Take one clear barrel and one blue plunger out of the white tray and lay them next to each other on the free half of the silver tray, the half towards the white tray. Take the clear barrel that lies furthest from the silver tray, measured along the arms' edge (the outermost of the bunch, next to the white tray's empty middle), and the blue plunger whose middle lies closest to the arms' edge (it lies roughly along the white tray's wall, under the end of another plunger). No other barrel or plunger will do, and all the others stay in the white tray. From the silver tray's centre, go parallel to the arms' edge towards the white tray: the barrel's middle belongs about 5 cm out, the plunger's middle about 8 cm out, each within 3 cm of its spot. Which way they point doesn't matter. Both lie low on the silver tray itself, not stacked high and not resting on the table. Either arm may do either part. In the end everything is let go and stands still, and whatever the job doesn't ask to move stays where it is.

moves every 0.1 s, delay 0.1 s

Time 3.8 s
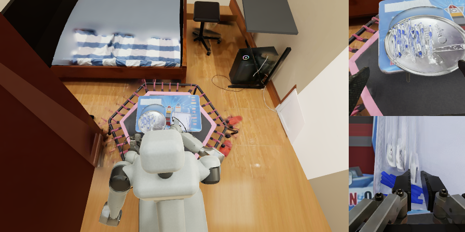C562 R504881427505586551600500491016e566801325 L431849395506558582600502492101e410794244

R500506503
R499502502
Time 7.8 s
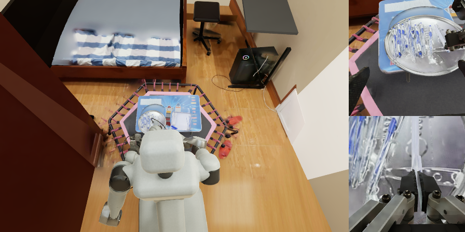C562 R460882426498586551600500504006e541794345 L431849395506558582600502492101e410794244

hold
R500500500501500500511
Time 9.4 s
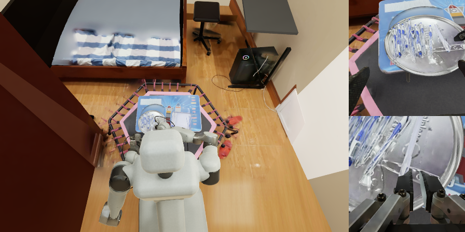C562 R466872424482587547593500536013e561786351 L431849395506558582600502492101e410794244

R521497498500482499500
R523499498500482498500
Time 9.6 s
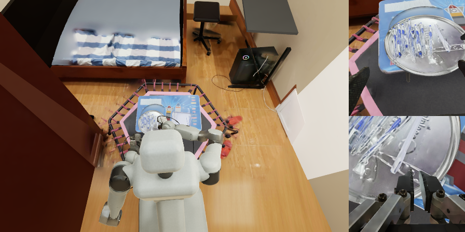C562 R470872424476587543587500548012e569780353 L431849395506558582600502492101e410794244

R522499498500482499500e527464515
R523498499500483499500e523461517
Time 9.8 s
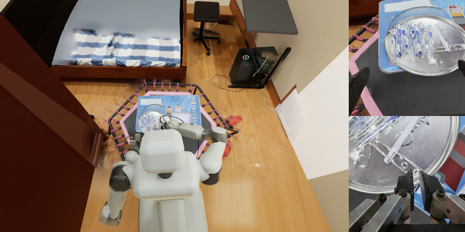C562 R474872423471587539580500560012e575775355 L431849395506558582600502492101e410794244

R525498500500482498500
R524499499500482498500
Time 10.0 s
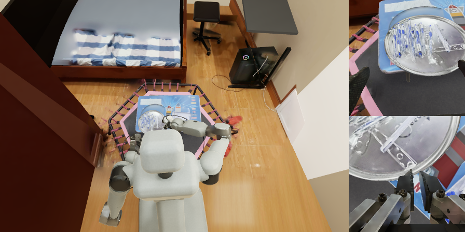C562 R478872422466587535571500570012e579767358 L431849395506558582600502492101e410794244

R526500499500483498500
R526500500500483499500
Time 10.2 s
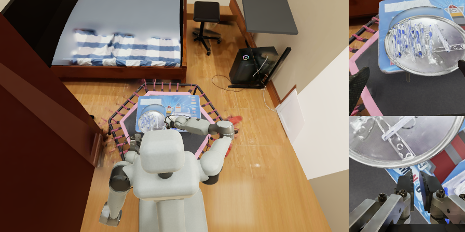C562 R482871421462588530561500579012e583762359 L431849395506558582600502492101e410794244

R526500501500483499500e506471510
R526501501500484498500e503473511
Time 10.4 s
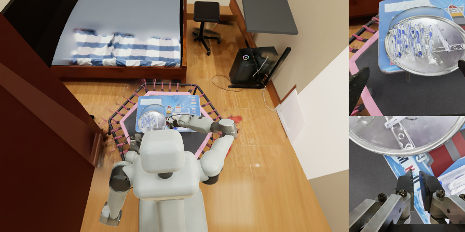C562 R486871420458588524550500587012e585757361 L431849395506558582600502492101e410794244

R519501504501491497500
R516501503500493498500
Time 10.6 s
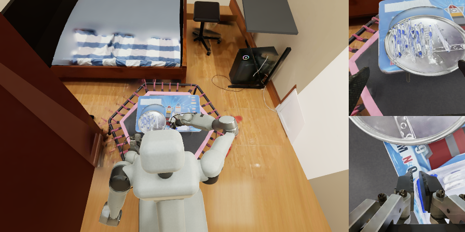C562 R491871420457588520541499591012e585753363 L431849395506558582600502492101e410794244

R513501498499489500500
R516500503500491499500
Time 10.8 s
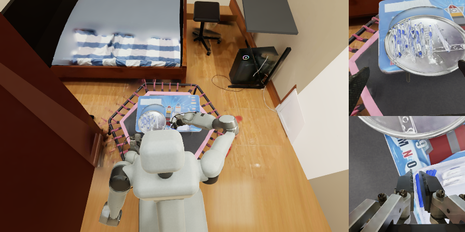C562 R493872419456588516534500594012e585751363 L431849395506558582600502492101e410794244

R513500504501494499500
R508503502500494499500
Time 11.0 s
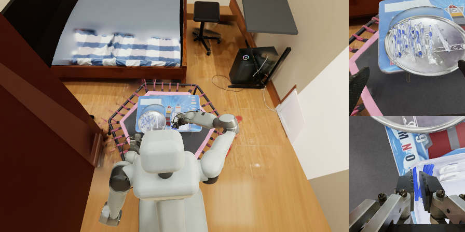C562 R495872419455589513528500596012e585750364 L431849395506558582600502492101e410794244

R506507501500494499500
R505507502500493499500
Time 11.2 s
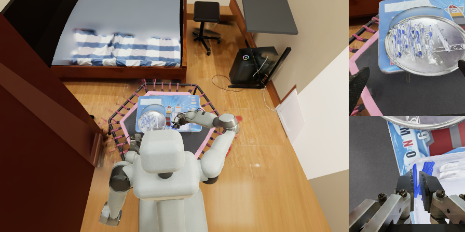C562 R496872419455589511524500597012e584749364 L431849395506558582600502492101e410794244

R505507501500493499500
R505506504500494499500
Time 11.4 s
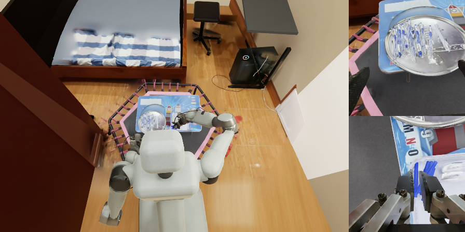C562 R497874419455589508518500598012e583749365 L431849395506558582600502492101e410794244

R504504503500497500500
R503501503
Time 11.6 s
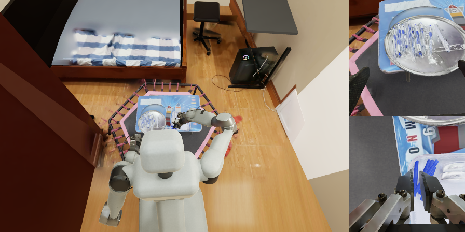C562 R497875419455589506515501599012e581750366 L431849395506558582600502492101e410794244

R503501501
R502501500
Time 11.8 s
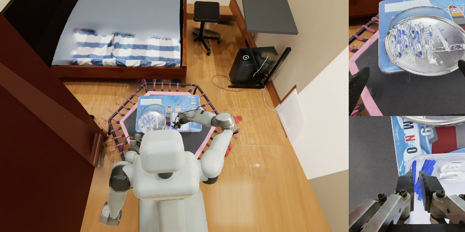C562 R497875419454589506514500599012e581750366 L431849395506558582600502492101e410794244

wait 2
R499506501
R496511501
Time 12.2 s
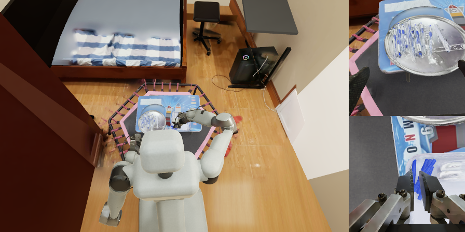C562 R498875420454589507515500599012e581750366 L431849395506558582600502492101e410794244

R496509500
R497507501
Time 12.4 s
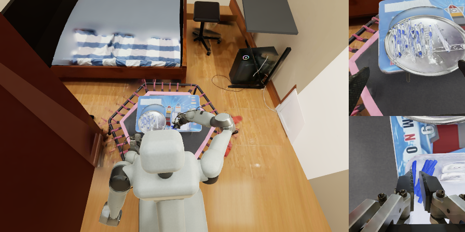C562 R497877419454589506514500599012e580751366 L431849395506558582600502492101e410794244

R497507503
R496508501
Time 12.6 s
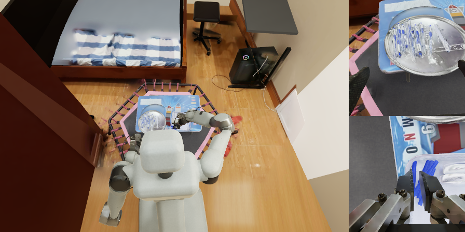C562 R496879420455589507514500599012e579752366 L431849395506558582600502492101e410794244

R497506501
R497506502
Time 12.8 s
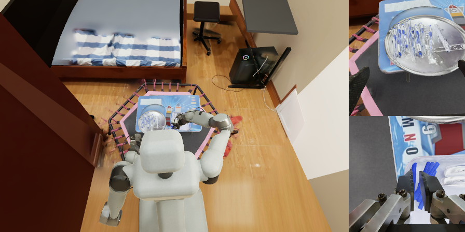C562 R495880420455589507514500599012e577753367 L431849395506558582600502492101e410794244

R497506502500502500500
R497506502
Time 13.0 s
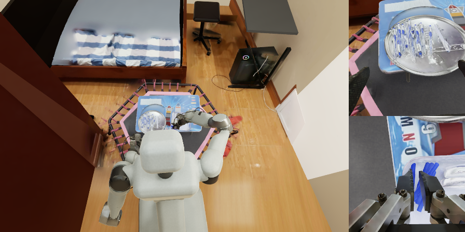C562 R495882420455589507515500599012e576754367 L431849395506558582600502492101e410794244

R498503501500506500500
R499501501500510500500
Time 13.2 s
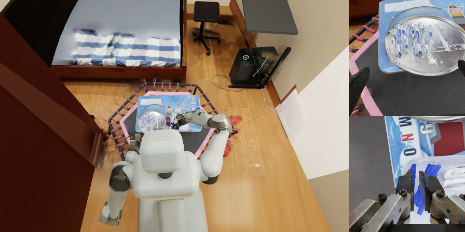C562 R495882421455589508518500598012e576755366 L431849395506558582600502492101e410794244

R499501496499506500500
R499501496
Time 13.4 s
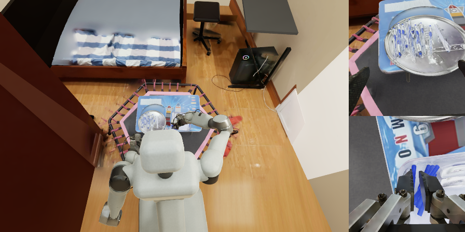C562 R495882422456589512524499597012e577756366 L431849395506558582600502492101e410794244

R499501497500500500494
R499501497500500500494
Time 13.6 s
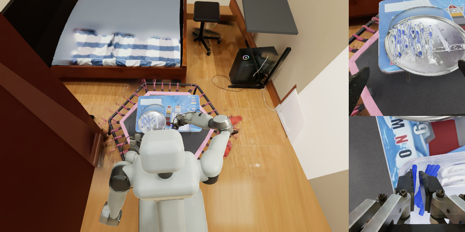C562 R494882422456589512525499597010e578756366 L431849395506558582600502492101e410794244

R500501498
hold
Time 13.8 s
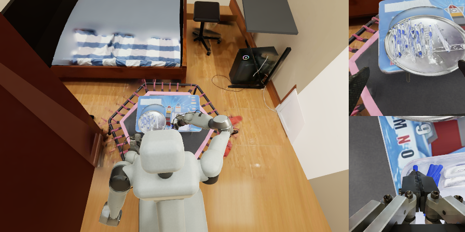C562 R494882421456589512524500597004e578756365 L431849395506558582600502492101e410794244

hold
hold
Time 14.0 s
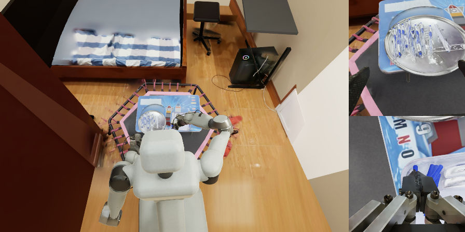C562 R494882421456589512524500597004e578756365 L431849395506558582600502492101e410794244

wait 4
R501497500500500502500
R501493500501500504500
R500490500503500508500
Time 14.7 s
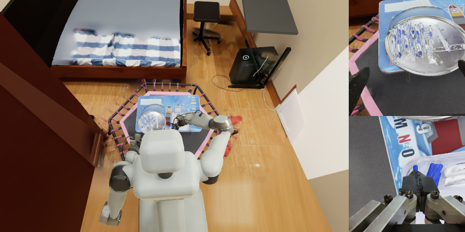C562 R495882421454588512525500597004e579756365 L431849395506558582600502492101e410794244

R496489499503500513500
R497491499503501514500
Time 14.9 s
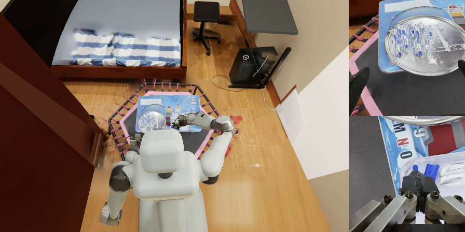C562 R495880421448584514524499597004e582756363 L431849395506558582600502492101e410794244

R498491501504502513500
R493491503504502512500
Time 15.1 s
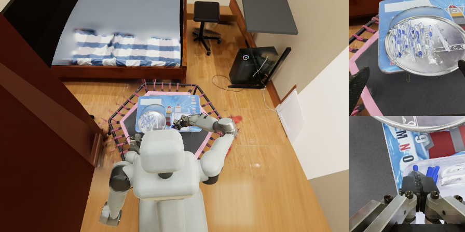C562 R494878421440578516525500597004e585758360 L431849395506558582600502492101e410794244

R489492503503501512500
R486491506500503501500
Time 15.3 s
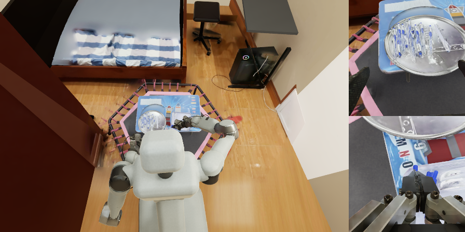C562 R493876421433572518526500596004e586759359 L431849395506558582600502492101e410794244

R486491509497506488500
R471484513497508492500
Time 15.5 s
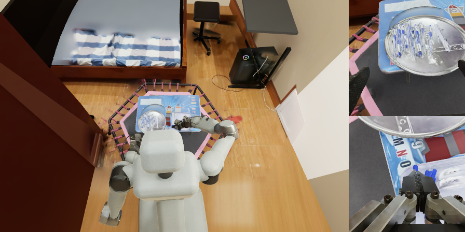C562 R493877422438576520531500595004e586759359 L431849395506558582600502492101e410794244

R465487515498512497500e486507506
R472496515497515497500e484514502
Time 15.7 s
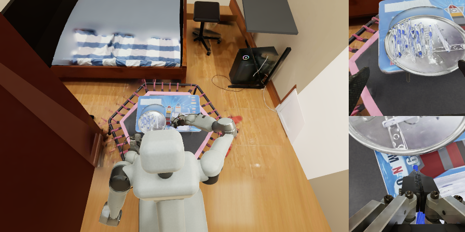C562 R487874426444580523538500592004e583758361 L431849395506558582600502492101e410794244

R469495516497515498500
R468494518497515497500
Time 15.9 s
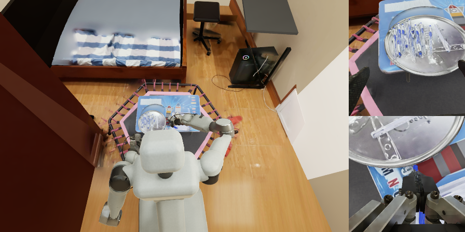C562 R483875429450582528549501587004e580761362 L431849395506558582600502492101e410794244

R471495519497516497500
R472496520498516497500
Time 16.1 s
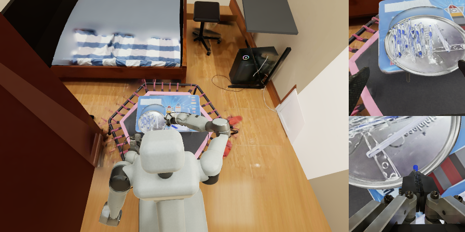C562 R477874433456584531559501581004e574763363 L431849395506558582600502492101e410794244

R475497518498515497500
R482497511498509499500
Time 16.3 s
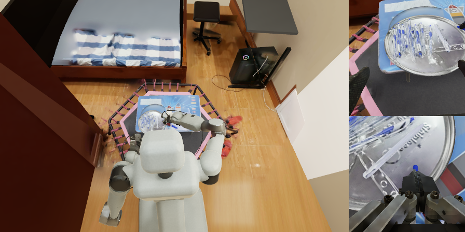C562 R472874436462586535568501573004e568766364 L431849395506558582600502492101e410794244

R488503510499508499500
R493510511499511497500e475501506
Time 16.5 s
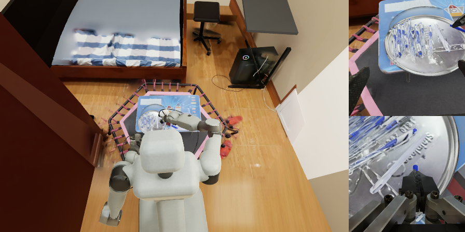C562 R469874438465587536573501569004e563768365 L431849395506558582600502492101e410794244

R487510506498509498500e473499507
R492505507500505498500
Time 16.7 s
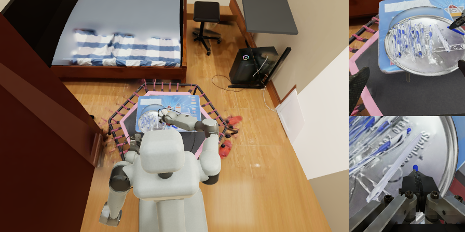C562 R466877439470588536578501563004e559769366 L431849395506558582600502492101e410794244

R499504508500504499500
R499506504500503500500
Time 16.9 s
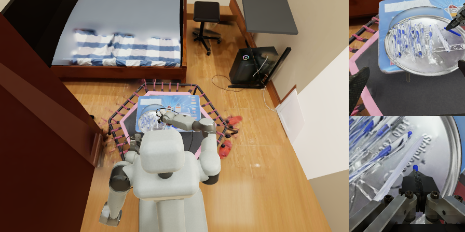C562 R466878440472588537580500560004e555769366 L431849395506558582600502492101e410794244

R498506502500502500500
R498506501500502500500e492496504
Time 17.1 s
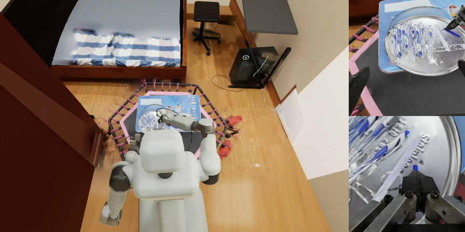C562 R466879441473589537581500559004e554770366 L431849395506558582600502492101e410794244

R498505502500502500500e492495505
R500504503501501499500
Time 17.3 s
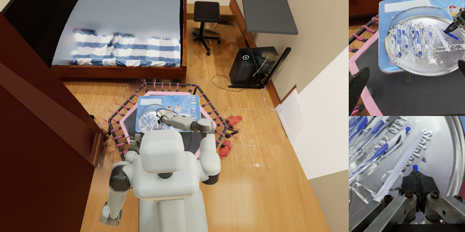C562 R465881440473589537582501557004e552769367 L431849395506558582600502492101e410794244

R500501503
R499500501
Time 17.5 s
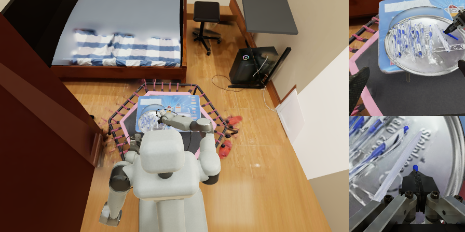C562 R466882441474589538582500557004e551769367 L431849395506558582600502492101e410794244

R498499501
R498499501
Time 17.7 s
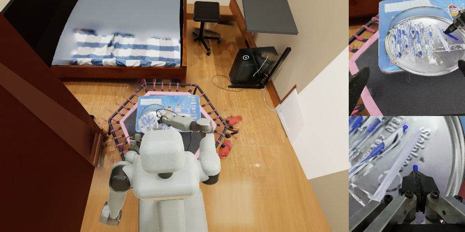C562 R466882441474589538582500557004e551769367 L431849395506558582600502492101e410794244

R498499501
hold
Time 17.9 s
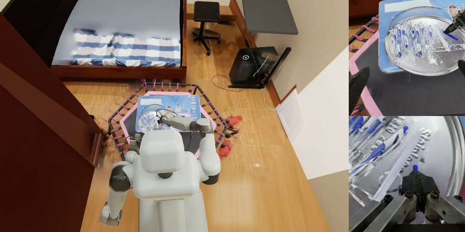C562 R465882441474589538582500557004e551769367 L431849395506558582600502492101e410794244

hold
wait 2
R500499500500500500508
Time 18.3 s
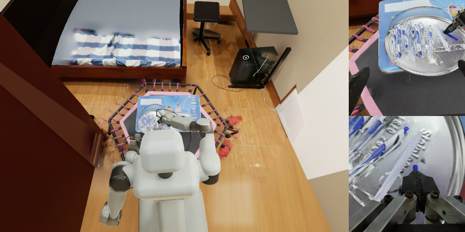C562 R465882441474589538582500557004e551769367 L431849395506558582600502492101e410794244

R500499500500500500508
R499499500500500500506
